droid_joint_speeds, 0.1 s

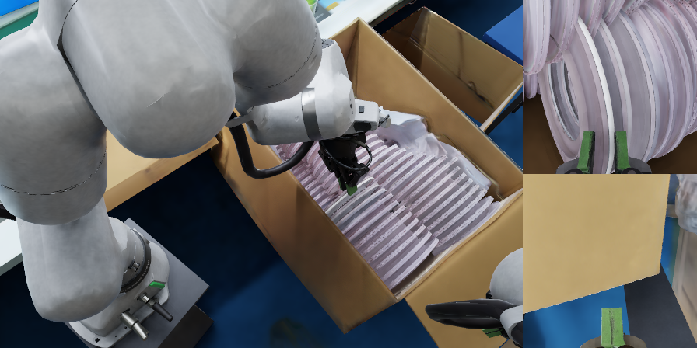R joints -15 -16 17 -161 11 137 9, 324 -293 116, -15 4 -99, -25 -97 0, 2. L joints -30 19 8 -136 -60 143 47, 430 60 40, -12 -48 -87, -21 -84 49, 18. Camera 35 -7 863, 33 26 -91, 62 -78 0

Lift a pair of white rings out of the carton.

[-0.01, 0.20, -0.12, 0.34, 0.33, -0.38, -0.03, 0.52, -0.35, -0.05, 0.10, -0.10, 0.50, 0.47, -0.60, 0.79]
